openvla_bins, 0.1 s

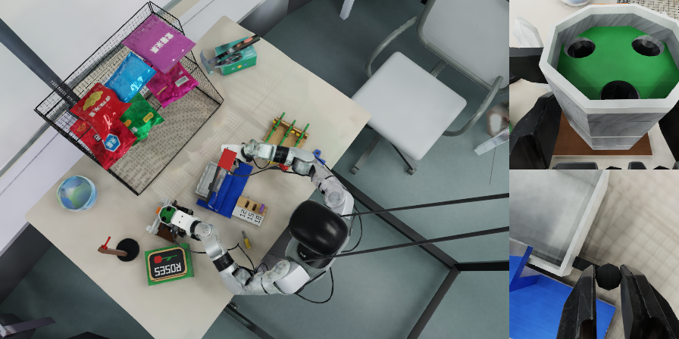R -90 -33 1353, -57 24 79, -3 -96 28, 17. L -290 168 1234, -83 -22 51, 40 -88 27, 64. Camera 1331, 0 -28 -96

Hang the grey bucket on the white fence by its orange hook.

128 130 128 128 128 128 0 127 127 129 127 128 128 143
